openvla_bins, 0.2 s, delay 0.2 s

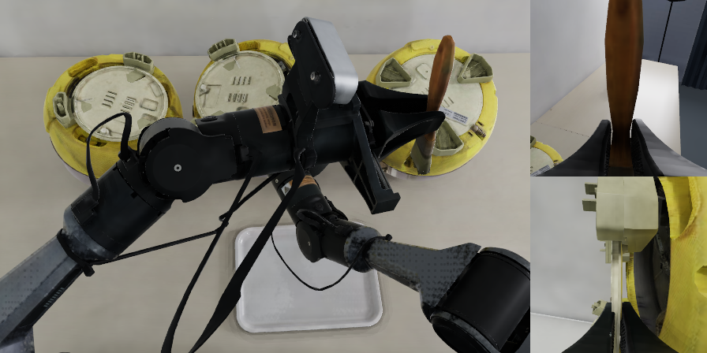R -12 -90 753, -43 -77 46, 25 39 89, 4. L 141 -57 418, 97 -18 18, 25 82 -51, 14. Camera 863, -4 -44 -90

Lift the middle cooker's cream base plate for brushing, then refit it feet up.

127 123 109 135 122 129 0 128 128 128 128 128 128 0
